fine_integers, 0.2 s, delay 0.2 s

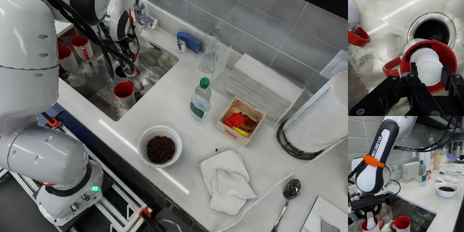R 499 323 -41, -2 6 -100, 38 92 5, 35. Camera 82 -335 822, 34 29 -90, 66 -75 1
49944,32333,-4148,-6010,-30522,-841,3476

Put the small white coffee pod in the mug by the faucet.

50971,33102,-7432,-6009,-30643,-1043,4
